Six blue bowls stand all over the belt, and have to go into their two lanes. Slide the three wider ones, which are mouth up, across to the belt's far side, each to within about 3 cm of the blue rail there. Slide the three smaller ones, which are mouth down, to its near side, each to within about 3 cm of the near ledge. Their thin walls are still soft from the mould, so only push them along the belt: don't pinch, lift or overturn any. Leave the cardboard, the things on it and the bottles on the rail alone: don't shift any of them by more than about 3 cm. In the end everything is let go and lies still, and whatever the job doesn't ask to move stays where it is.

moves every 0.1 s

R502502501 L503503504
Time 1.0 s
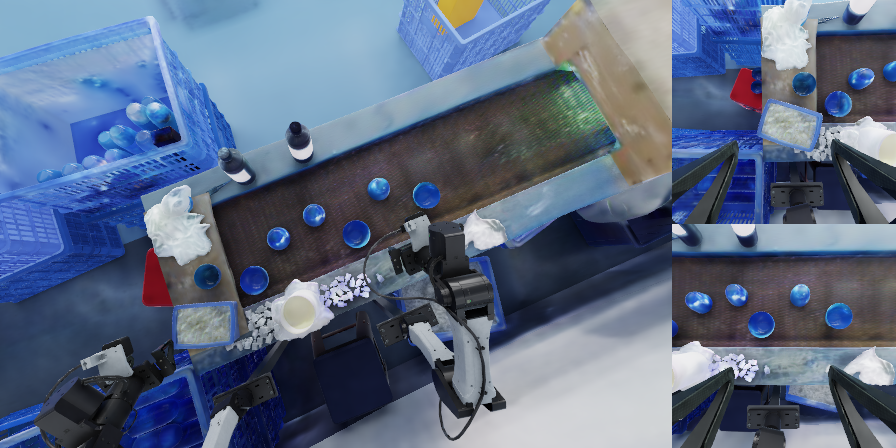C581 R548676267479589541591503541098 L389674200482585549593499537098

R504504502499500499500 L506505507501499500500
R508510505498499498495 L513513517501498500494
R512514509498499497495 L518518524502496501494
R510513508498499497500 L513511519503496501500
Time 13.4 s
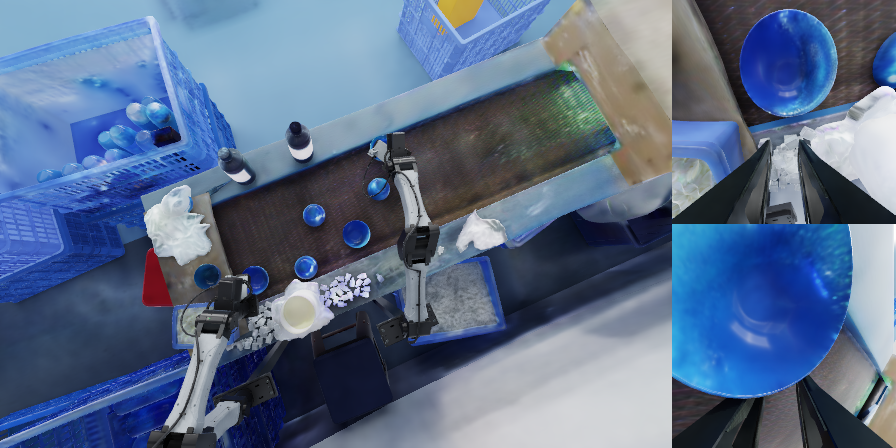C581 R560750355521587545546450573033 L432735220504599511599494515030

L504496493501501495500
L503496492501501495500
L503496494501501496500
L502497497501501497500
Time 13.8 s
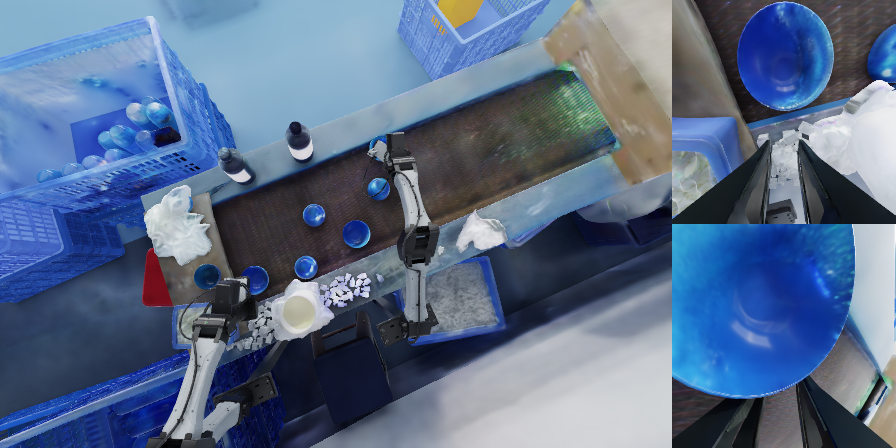C581 R560751355521587545546450574033 L432733219507599512599491514030

L502499499
hold
hold
hold
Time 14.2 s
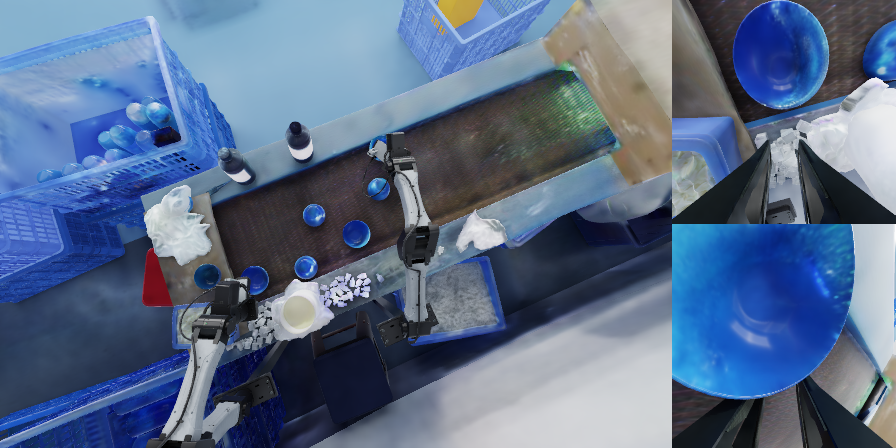C581 R560751355521587546546450573033 L433733218509599512599489513030

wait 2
R500496500 L499504501
R501494499501500501500 L499507502
R503486496 L500516504
R504479494 L500524507
R506466490501500502500 L501530508
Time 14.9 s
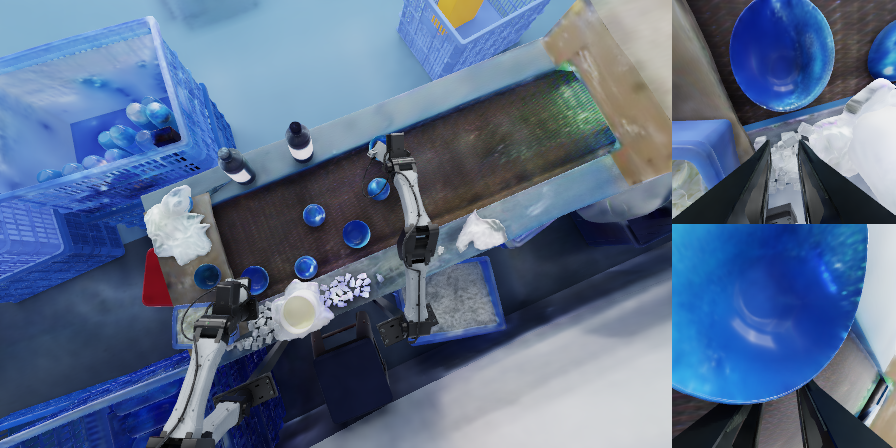C581 R560752354521587545546451574033 L433737218509599513599489513030

R509450489503500502500 L501533509
R510440487504500502500 L500527513
R511436487504500502500 L500519517
R508447487503500502500 L500512526501497498500
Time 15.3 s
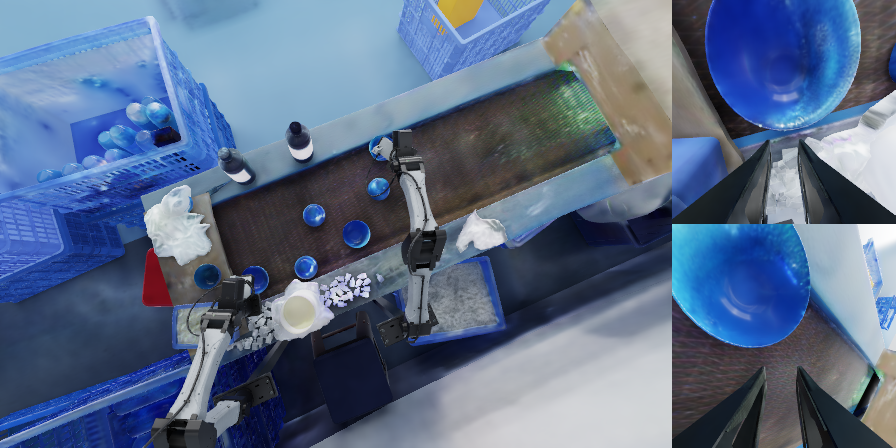C581 R563739353520585548548448571033 L433744220509599511598489514030

R505460485500500503500 L501507534501494496500
R501475483498501504500 L501504545502490493500
R497482482497503506500 L501503549503488491500
R493483480497506509500 L501504549502487490500
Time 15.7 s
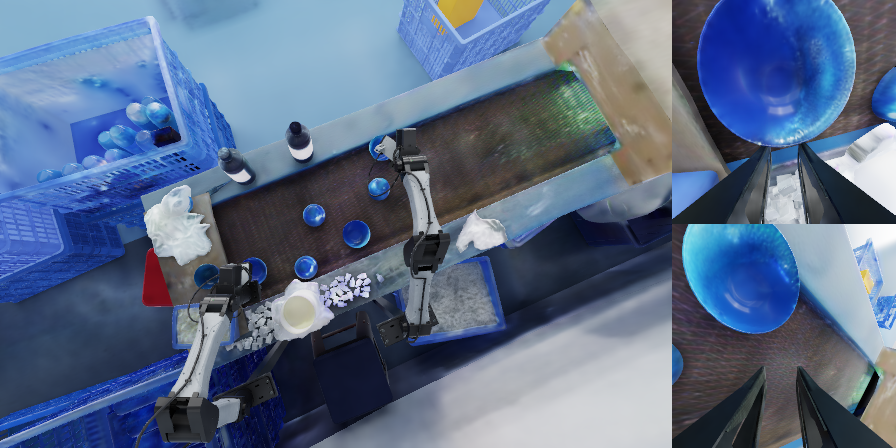C581 R563736351518586547550451571033 L432745232514598514596483521030

R490483478497508512500 L501505547502486490500
R486482476497510514500 L501505547502486489500
R484483474497512516500 L501506546501486489500
R482484473497513517500 L500507546501486489500
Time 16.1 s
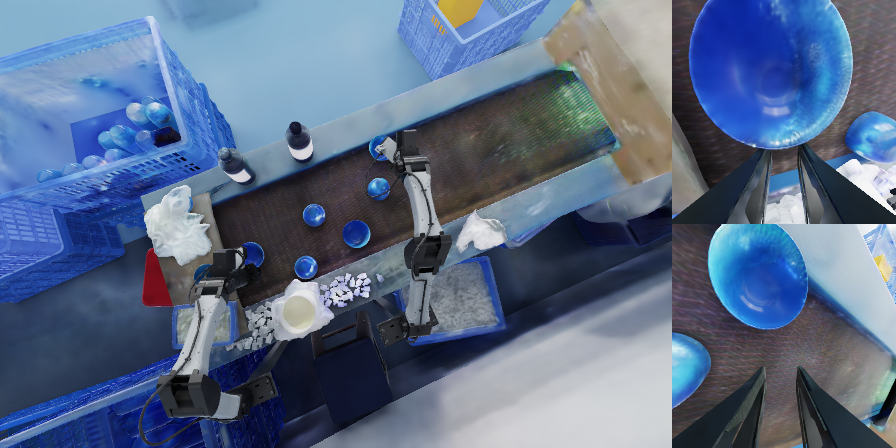C581 R561736346513590542562460567033 L431745247521596520591473532030

R480485472497513518500 L499507546501486489500
R477485473498512518500 L498508543501487489500
R476484474499511519500 L497508543501487489500
R475484475501511519500 L496509543501486489500
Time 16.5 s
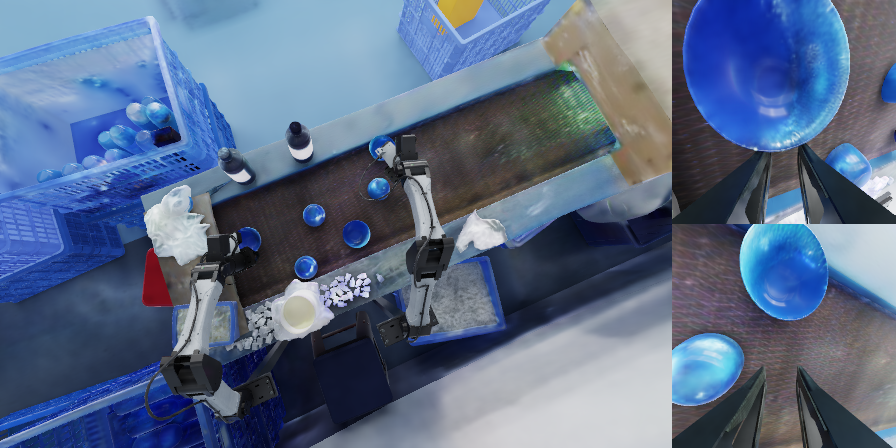C581 R557737339504593536575473561033 L429745261527592527583464541030

R475482478503511519500 L496509543500486489500
R475481481504511519500 L495510543500486489500
R474480484506510519500 L494510542501487489500
R475481485506510518500 L493510540502487490500
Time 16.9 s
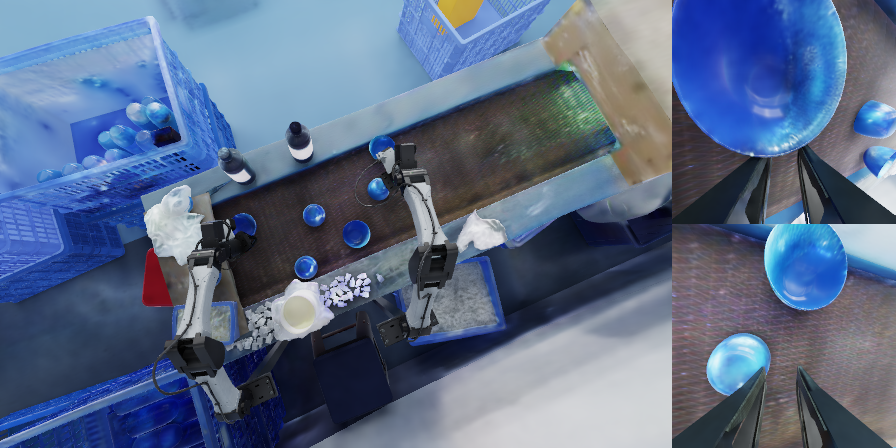C581 R552738333495593536584485552033 L426746275531589534574455550030

R476481485506509517500 L493511536502488491500
R480480490507507514500 L495510528501490492500
R482480492507506513495 L496510524501492494500
R483480493507505512495 L496510521502492494500
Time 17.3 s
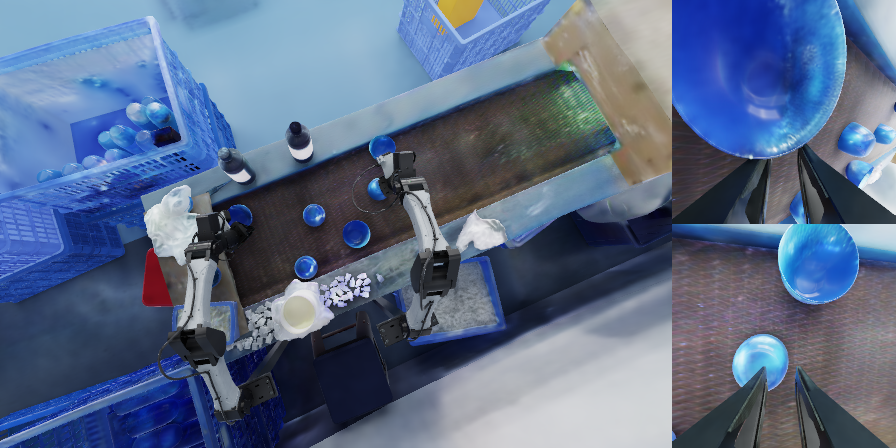C581 R548738329487591539589494545030 L423746284533585540566449554030

R484481492506504511500 L496510521503493495500
R486481493506503509500 L497510517502494496500
R487481494505502507500 L496509518503495497500
R488481495505502507500 L496509517503495498500
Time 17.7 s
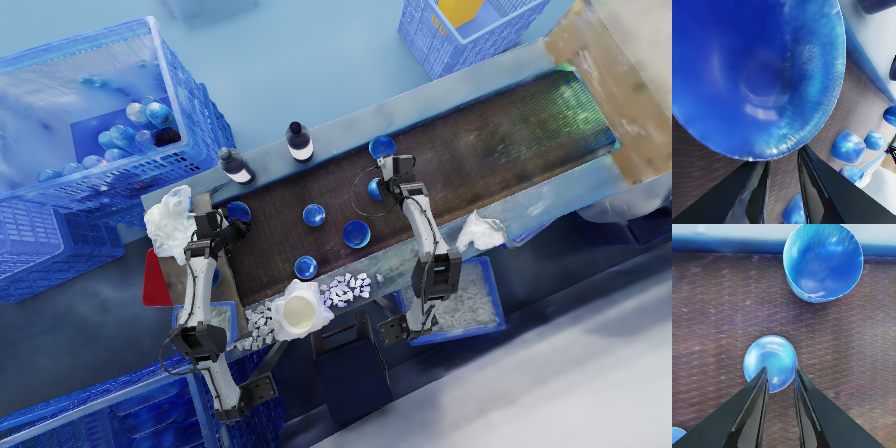C581 R546737328483590541591498541029 L422746287534584543562446557030

R489482494505502506500 L496508517503496498500
R490483492505501506500 L496509517503496498500
R490482493504501505500 L496509516503497498500
R491481495504501505500 L497510513502497498500
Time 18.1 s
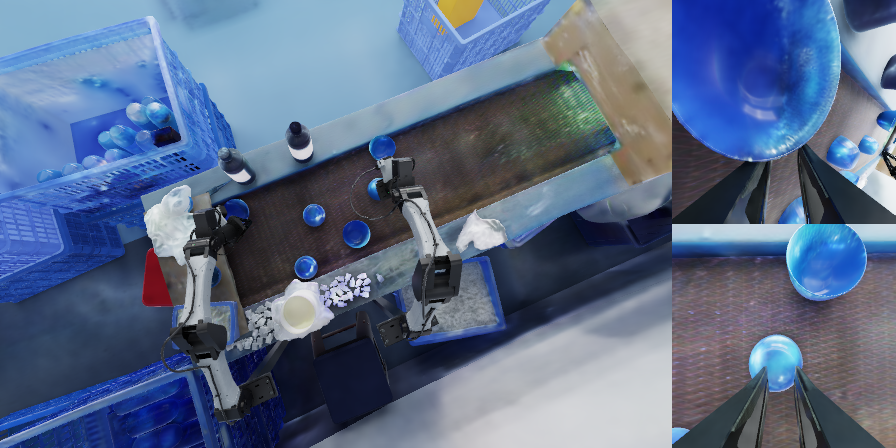C581 R545738327482589543592500539029 L421746290533582546560444557030

R491481495504501505500 L497510513502498498500
R492482495504500505500 L497510511
R493483494504500504500 L499510509
R493483495504499503500 L499510506
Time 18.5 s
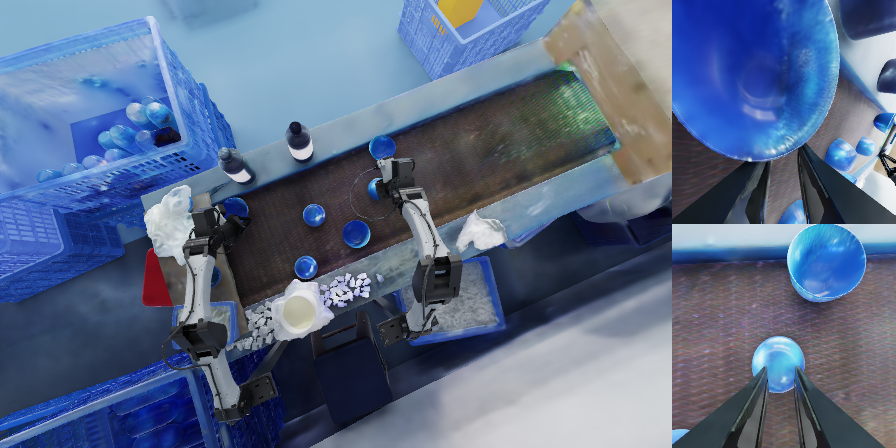C581 R544737327480588544592502538029 L420746292533582547559443557030

R494483495503499503500 L500510506
R494482496503499503500 L500510506
R494482496503499502500 L500510506
R494484496503499502500 L500510505
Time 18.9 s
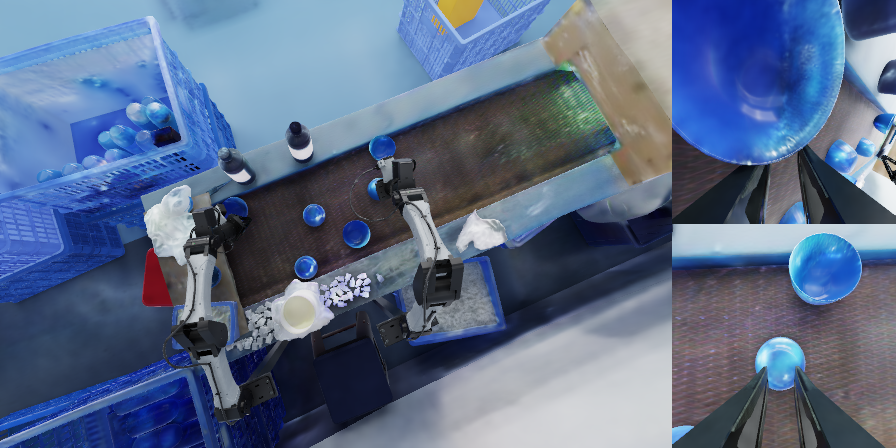C581 R543734326479586546592502539029 L421747292534581547559443557030

R496491497 L500506504
R498499498 L499502503
R501504499 L499498502
R501505499 L499498502
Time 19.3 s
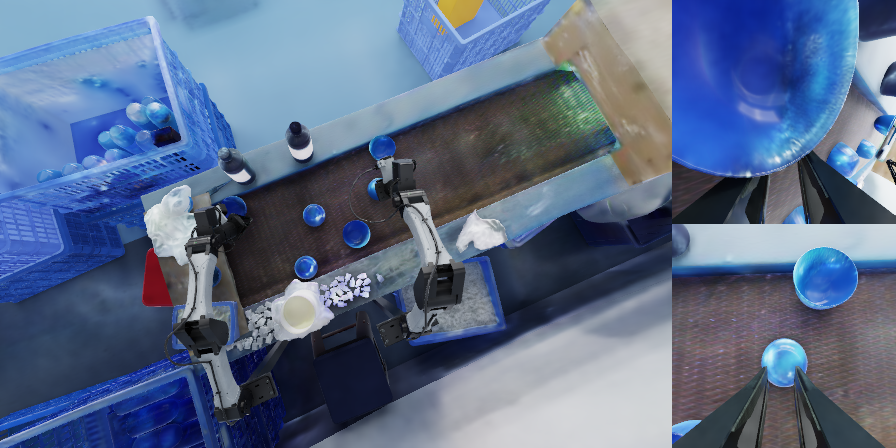C581 R542732326478585547592503539029 L421749293534581548558442557030

R501504500
R501503500
R501503501
R501503501
R501503501
R501503501
R501503500
R501502500
R501502500
R501502500
R501502500
R501502500
R501502500
R500502500
R499505503 L501499498
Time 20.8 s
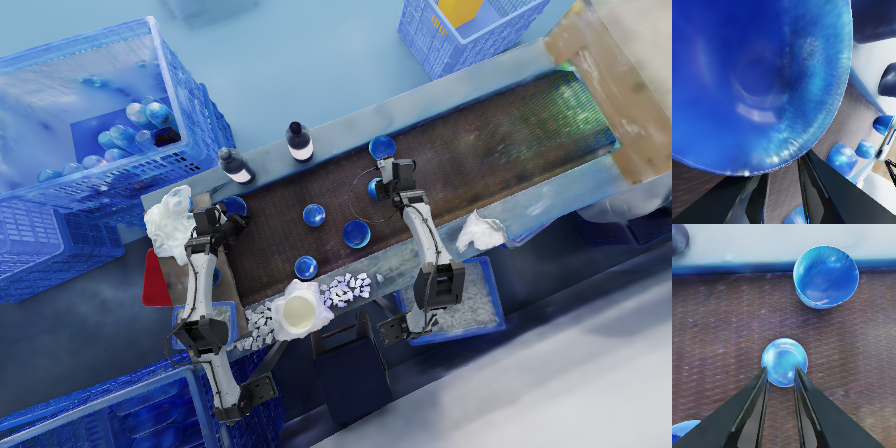C581 R542732326478586547592503539029 L420748293534581548558442557030

R497508507 L501496498
R494515517 L502490496
R491517527 L503484495
R487518534 L505475493500500501500
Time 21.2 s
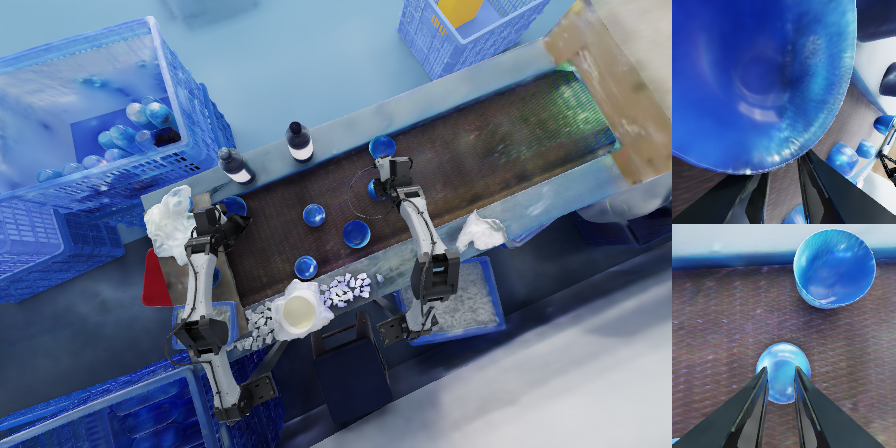C581 R541739330478587544592504539029 L420749293534581547558442558030

R485520536 L506464491502500502500
R488511525 L506464493502500502500
R490507521 L507453493504500502500
R492505519 L508447494505500502500
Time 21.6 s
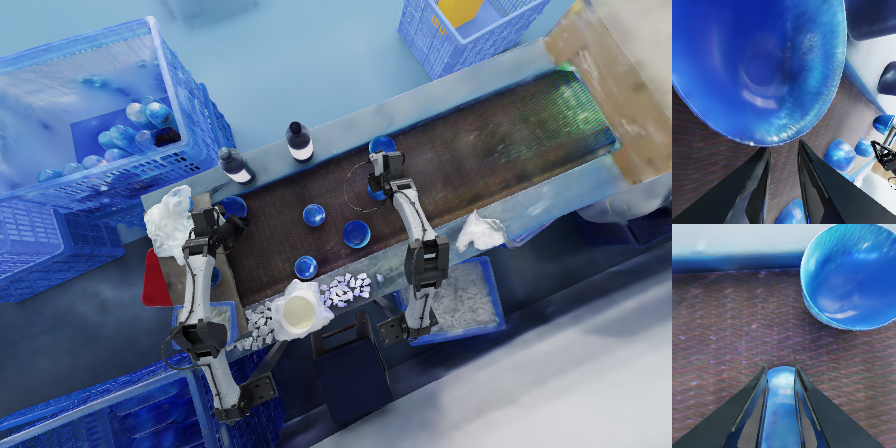C581 R538746337477587544592504540029 L420744291533582547558443559030

R496501512501501499500 L508447491505501502500
R500502499499501498500 L509449490504501502500
R507501480495501497500 L508456487503501503504
R513501466493501496500 L507463484501502503500
